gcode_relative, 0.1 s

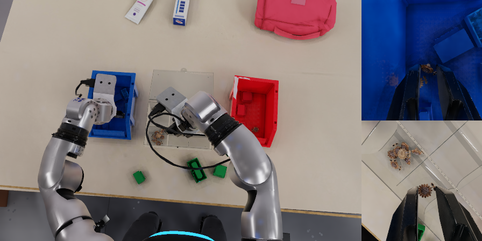R 306 39 65, 1 29 -96, 76 -62 -18, 18. L 362 248 17, 40 19 -90, 7 -98 -17, 16. Camera 112 6 767, 30 4 -95, 13 -99 0

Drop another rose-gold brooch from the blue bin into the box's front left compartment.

T1 G91 G1 X1.1 Y4.3 Z-2.0 A0.2 B-0.6 C-0.1 S3.2
T2 G91 G1 X0.0 Y0.0 Z0.0 A0.0 B0.0 C0.0 S5.9
